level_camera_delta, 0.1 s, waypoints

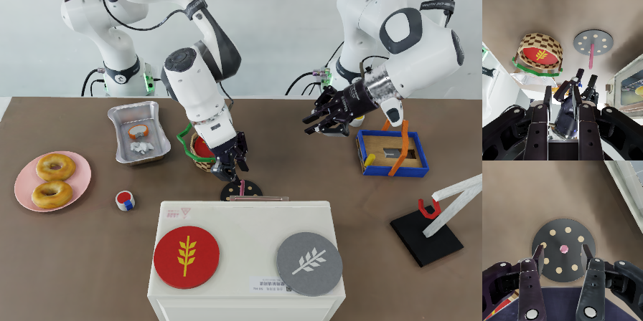R 22 790 538, 38 91 -17, -41 0 -91, 45. L 187 676 611, -70 71 3, 12 16 -98, 26. Camera 887, 2 80 59, 100 -3 0

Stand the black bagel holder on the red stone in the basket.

R507530495500501499501 L499501500501500501499
